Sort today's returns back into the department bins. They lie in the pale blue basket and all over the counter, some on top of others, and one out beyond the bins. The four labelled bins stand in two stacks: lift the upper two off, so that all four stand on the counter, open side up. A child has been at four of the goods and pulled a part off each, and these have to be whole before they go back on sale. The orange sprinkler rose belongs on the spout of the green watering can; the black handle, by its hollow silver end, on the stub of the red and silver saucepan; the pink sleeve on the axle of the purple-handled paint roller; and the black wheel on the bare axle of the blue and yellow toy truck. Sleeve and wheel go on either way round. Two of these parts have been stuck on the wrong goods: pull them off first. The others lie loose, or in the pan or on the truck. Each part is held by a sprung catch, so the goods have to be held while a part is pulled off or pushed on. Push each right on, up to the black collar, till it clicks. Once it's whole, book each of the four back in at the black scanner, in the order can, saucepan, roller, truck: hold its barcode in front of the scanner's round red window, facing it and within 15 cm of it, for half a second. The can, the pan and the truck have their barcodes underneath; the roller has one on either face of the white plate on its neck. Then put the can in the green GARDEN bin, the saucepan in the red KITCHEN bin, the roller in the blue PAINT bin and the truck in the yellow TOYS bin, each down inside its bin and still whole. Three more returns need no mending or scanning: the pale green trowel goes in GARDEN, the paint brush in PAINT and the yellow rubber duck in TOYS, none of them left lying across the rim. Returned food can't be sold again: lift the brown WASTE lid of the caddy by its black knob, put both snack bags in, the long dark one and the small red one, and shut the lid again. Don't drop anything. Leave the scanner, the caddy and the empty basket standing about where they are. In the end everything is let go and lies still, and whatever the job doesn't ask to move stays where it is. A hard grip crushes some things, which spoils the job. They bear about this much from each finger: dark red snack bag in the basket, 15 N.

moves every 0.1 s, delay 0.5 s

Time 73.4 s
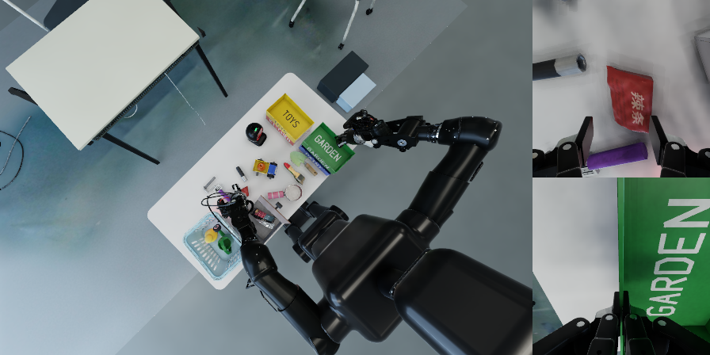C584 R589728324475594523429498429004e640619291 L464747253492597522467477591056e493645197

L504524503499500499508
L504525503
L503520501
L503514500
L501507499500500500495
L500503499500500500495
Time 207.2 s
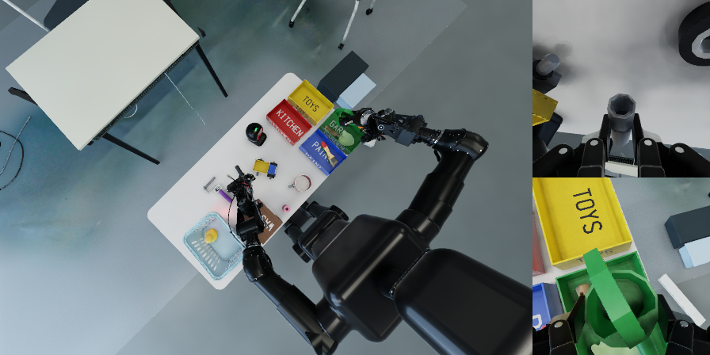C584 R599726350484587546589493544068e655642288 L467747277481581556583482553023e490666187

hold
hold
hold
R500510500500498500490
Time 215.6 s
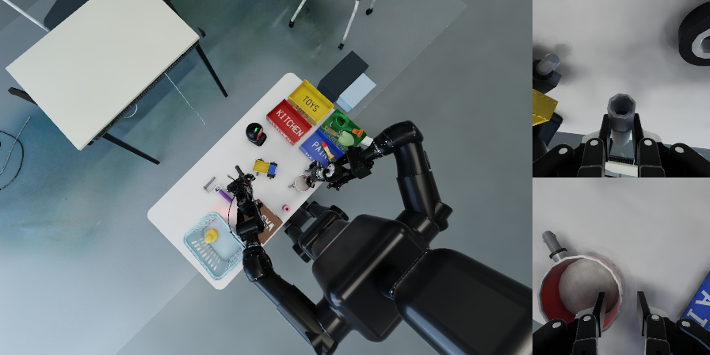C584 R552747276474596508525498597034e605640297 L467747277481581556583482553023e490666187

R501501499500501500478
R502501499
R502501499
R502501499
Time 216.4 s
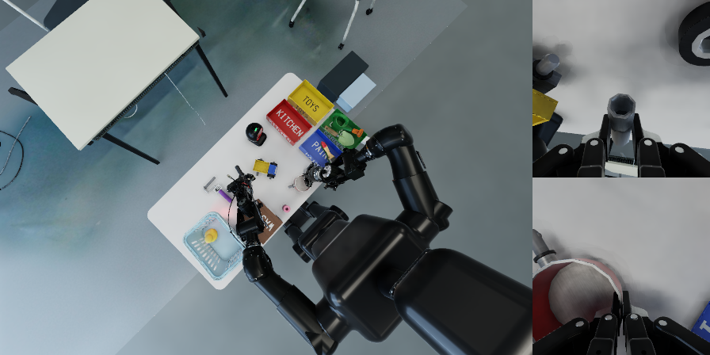C584 R551753276474596508525498597005e601643295 L467747277481581556583482553023e490666187

R495481503
R497492503
R499498502
R499498502
R499498502
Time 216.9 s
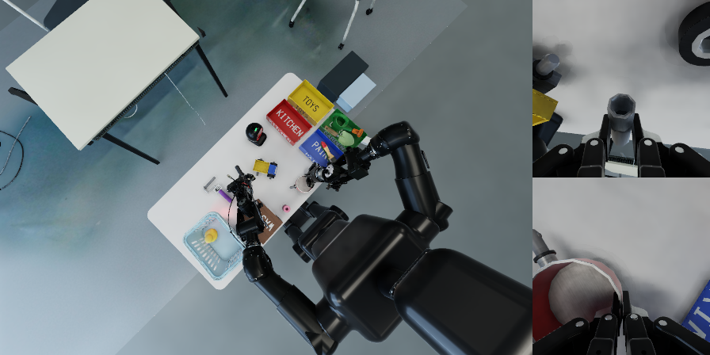C584 R553747275476597507526499597005e602638295 L467747277481581556583482553023e490666187

R499498502
hold
hold
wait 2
R486494497498503504496 L495497498502500499490
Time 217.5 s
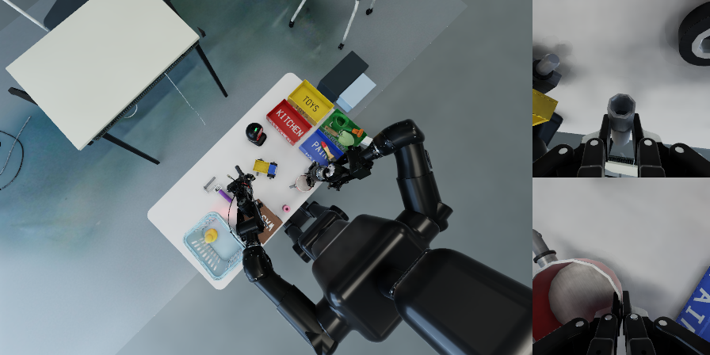C584 R552743276475597508525499597005e602634295 L467747277481581556583482553023e490666187

R472488494495505508496 L490493496504500497490
R464485493494507510496 L486492493504500497490
R465485494495507509496 L486493492504499497490
R465485492494506509496 L488493492504499497490
R466485491494506510496 L487493492505500497490
R479492495496504506496 L492497494503500498490
R480493494496504505496 L491497494502499499490
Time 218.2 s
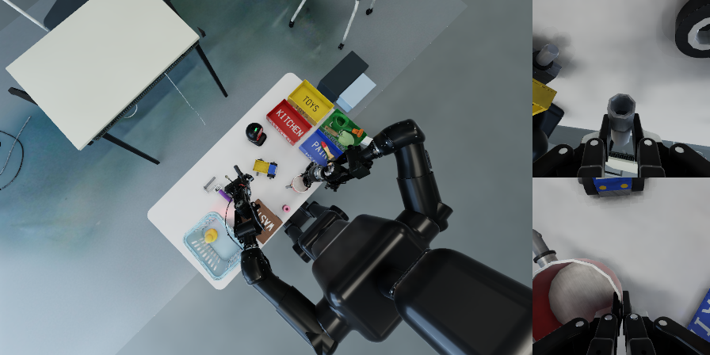C584 R545740274469595505530505595005e602634295 L465745277484579559583478552023e489665185

R472488493495506508496 L491495495504500498490
R465484491494507510496 L487493493505500497490
R480492494496504505496e501513501 L490497493502499498490
R480492494496504506496e501515501 L490496493502499498490
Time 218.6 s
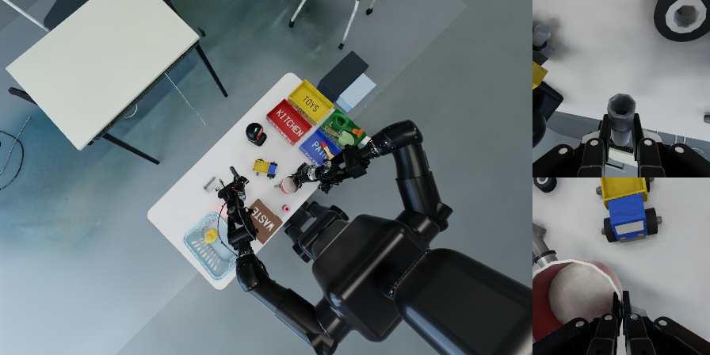C584 R531734272457590502537516591005e601635295 L461741274487576564582472550023e485664180

R474490493494506508496 L490493494504500497490
R467486492493507509496 L486491492505499497490
R480491493495503505496 L490496494502499499490
R480491493496503505496e499516499 L490494495503499498490
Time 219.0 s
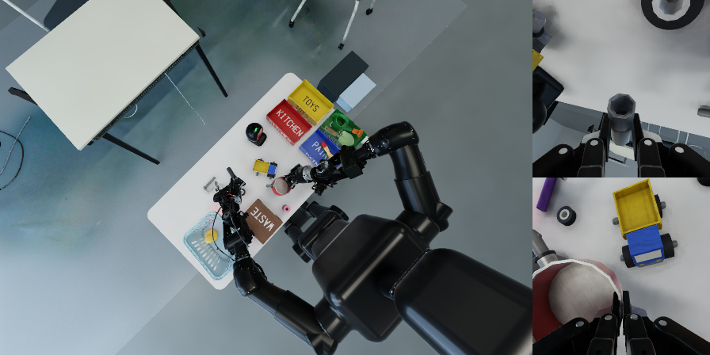C584 R521729270448585500542526587005e599637294 L457739273489572568581467548023e484663177

R472488493494506508496e497521498 L490488495505499497490
R467487491492507510496 L485486492506498497490
R482494493495504505496 L491492494504499498490
R481491493496504505496 L491491495504498498490
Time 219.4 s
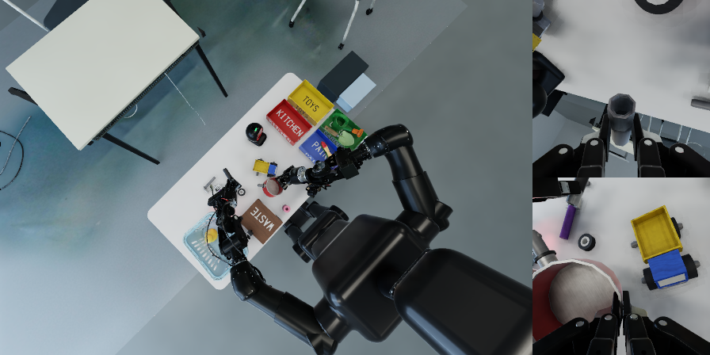C584 R511724268440580498545536582005e598641294 L453736271491569572580462547023e482663174

R473487493494506507496e493520494 L489485495506498497490
R466483491493506510496e491526492 L486481493507498497490
R482495493495504505496 L490490495504499499490
R482494492495504505496 L490484496506498498490
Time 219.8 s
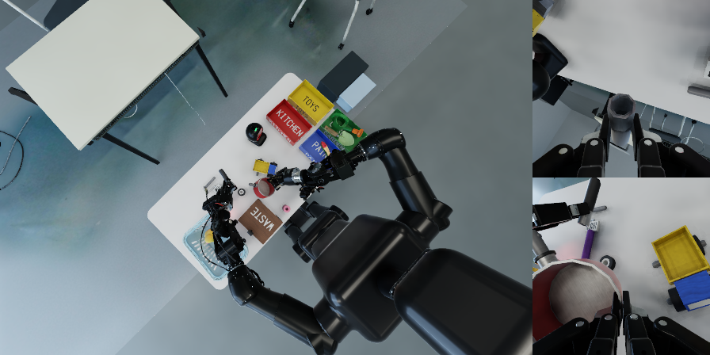C584 R500719266431573497546546575005e596647293 L450731269493564576578456545023e481662171

R473487492494506508496 L490473497510498497490
R467483490493506510496 L485467495512497497490
R481492492495503505496e493518490 L490466496513496498490
R494498495e499516495 L495465498514496498490
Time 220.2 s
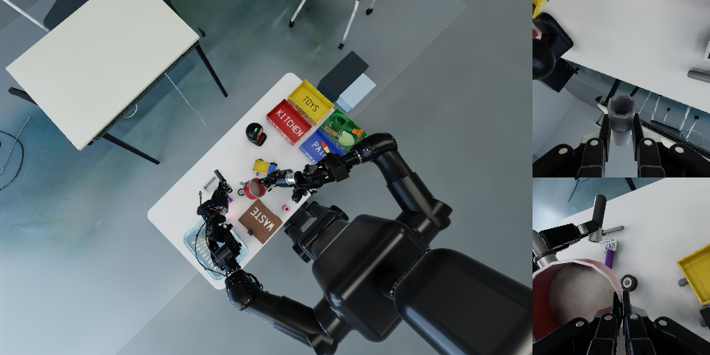C584 R490713264424565498546556569005e593652291 L445725268493558581576450543023e479661168

R500503498 L498472498511497498490
R500502498 L502473499511496499490
L507469502513496500490
L508474501511497500490
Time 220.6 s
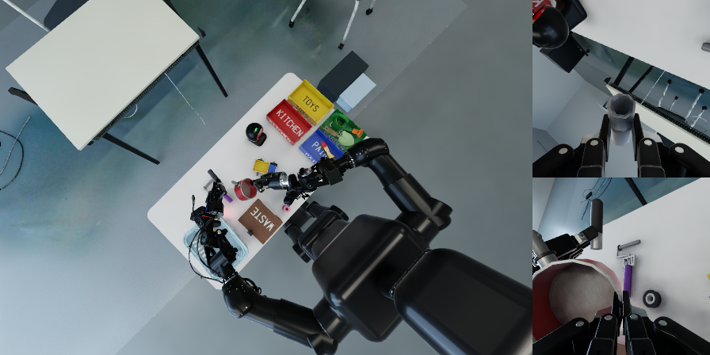C584 R480708262418557500545565561005e590656288 L441713267492546588572442537023e478659163

L509476501511496501490
L513472502513495501490
L515476502511497500490
Re501506499 L515482501509497500490
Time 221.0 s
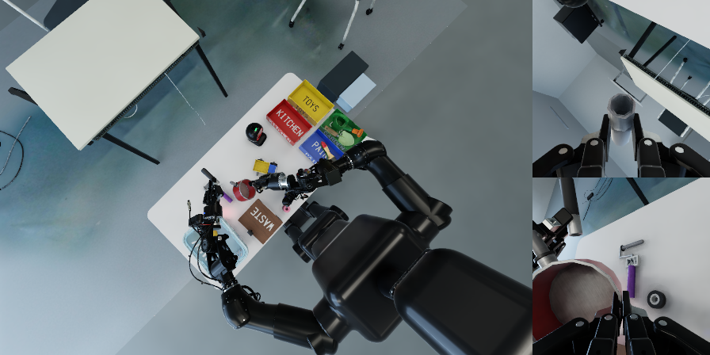C584 R480708262418557499545566560005e590659287 L441699268487529595570435529023e477659156

Re501506499 L514485500509497501490
L515488500507498501490
L512491500506498500490
L510492501505499500490
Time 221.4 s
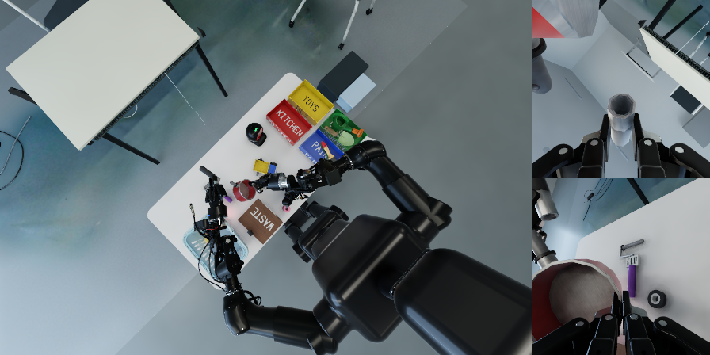C584 R480708262418557499545566560005e590660287 L445687269481511598570431521023e477660151

L506498501
L507501500
L507502498501499500490
L508503497
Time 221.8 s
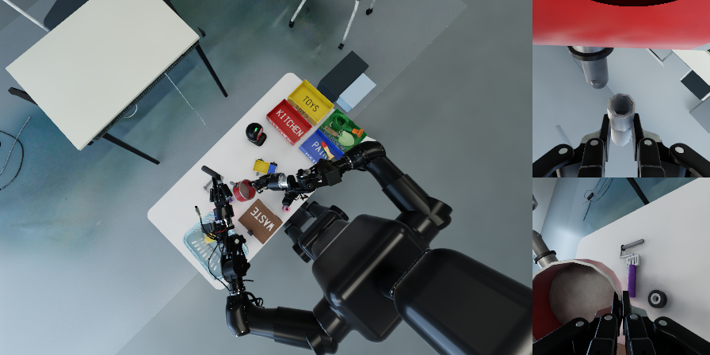C584 R480708262418557499545566560005e590661287 L450680269477499597570431516023e478662149

L508505497501500500490
L508505497
L507505498501500499490
L505503499
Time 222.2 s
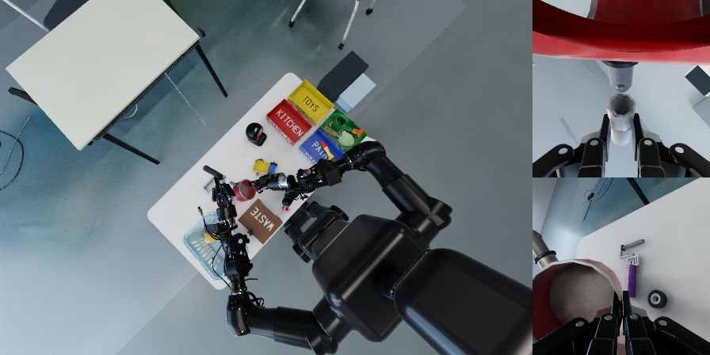C584 R480708262418557499545566560005e590661287 L453678269476495597570430514023e478663149

L503502500
L501502500
hold
hold
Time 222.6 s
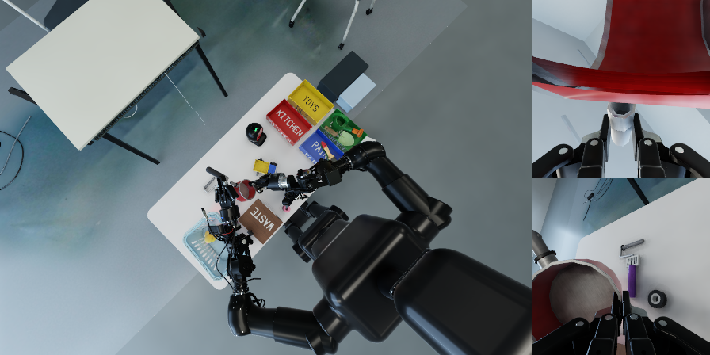C584 R480708262418557499545566560005e590661287 L455679268475494597570430513023e479664148

hold
hold
hold
L500502498
L499504497500499500490
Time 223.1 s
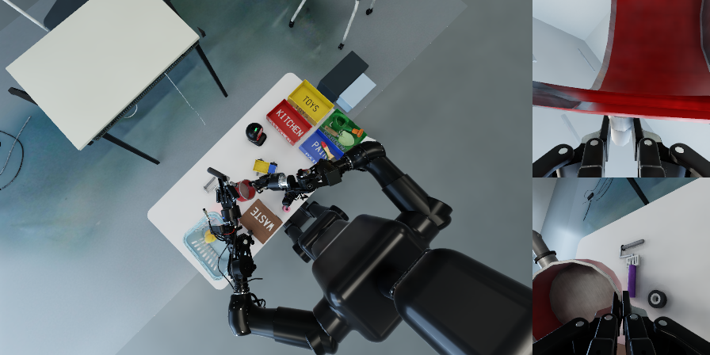C584 R480708262418557499545566560005e590661287 L456679268475493597570430513023e479665148

L498506495
L499505496
L502505497
L503505497
L503504498
L503503498
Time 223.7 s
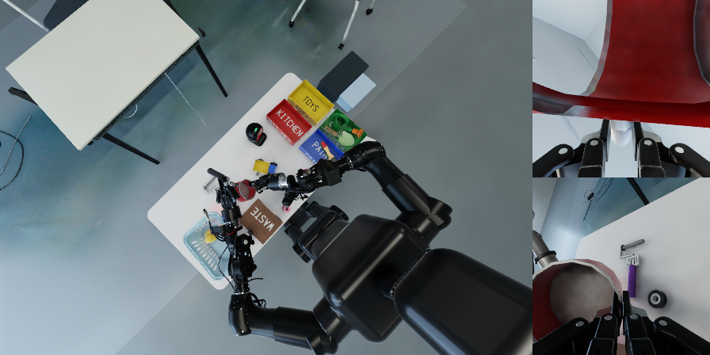C584 R480708262418557499545566560005e590661287 L456680267475493597570429513023e479665147

L504502498
L505503498
L504504497
L503504497
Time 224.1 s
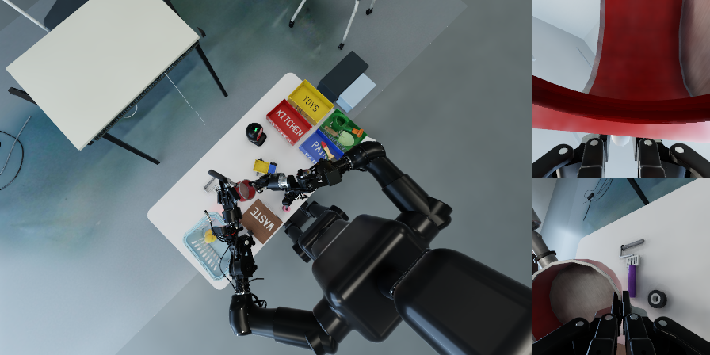C584 R480708262418557499545566560005e590661287 L456682266474493596570429514023e480666147

L503504497
L504504498
L505504498e504507496
L505504497497498501490e503505495
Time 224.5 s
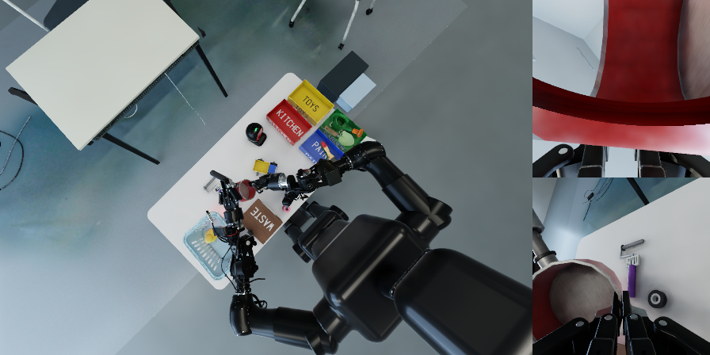C584 R480708262418557499545566560005e590661287 L458683266475493596570429513023e480666146

L506506497495496501490
L506505497495496502490
L505503498495497502490
L504501498495497502490
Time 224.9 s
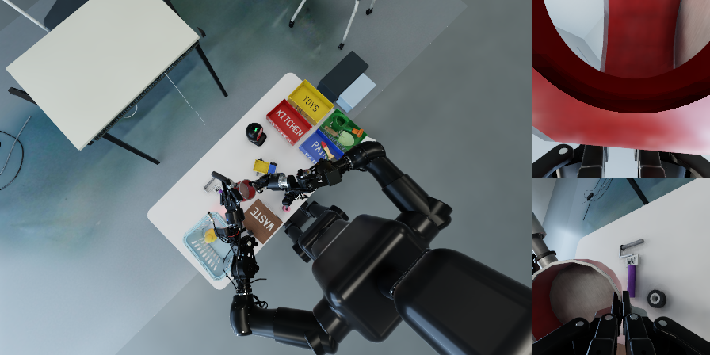C584 R480708262418557499545566560005e590661287 L459684265474493596570430513023e480667146

L504500497495496503490
L504500498495496503490e502503497
L504500498495497503490e503506498
L505502498496496501490
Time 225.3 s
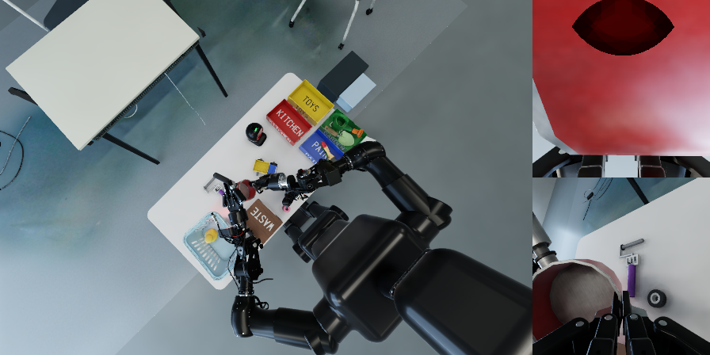C584 R480708261418557499545566560005e590661287 L460685264469498595570432521023e481668144

L506503499495496501490
L506502500495497502490
L507502501496497503490
R500500502 L507503501496496503490e504510505
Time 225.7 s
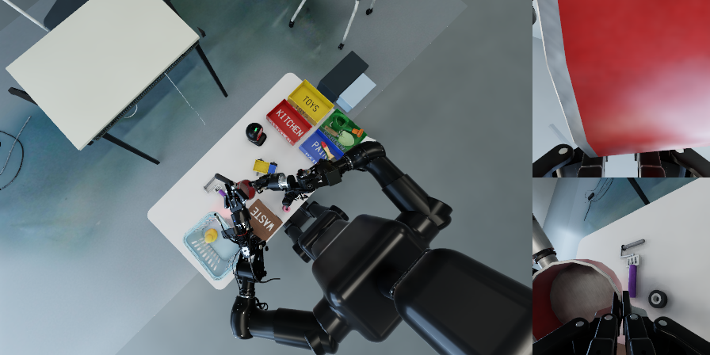C584 R479708261418557499545566560005e590661287 L461686263464503593572437530023e480667144

R499499502 L509503501496496502490e505512505
R499499502 L508504501
R499499502 L500500500500500500490
R499499502
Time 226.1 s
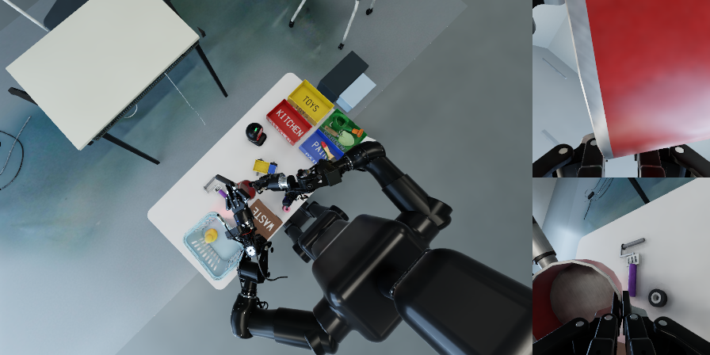C584 R480708261418557499545566560005e590661287 L462686263457508590571442539023e481668145

R499499502
R499499502
R500499502
L501501500499500500522
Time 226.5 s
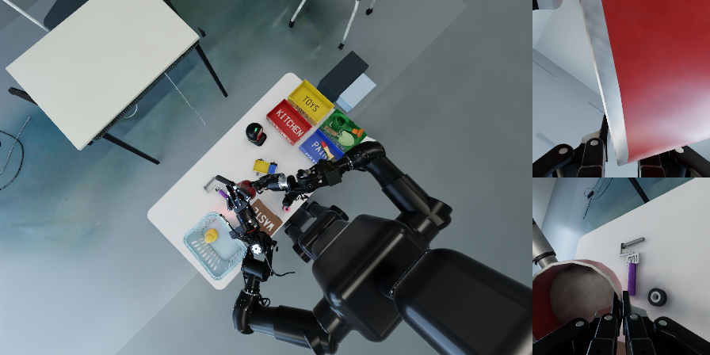C584 R480708261418557498545566560005e590661287 L462687262452510587571445545023e482670147

L501501500499500500522
L501501500500500500519
hold
hold
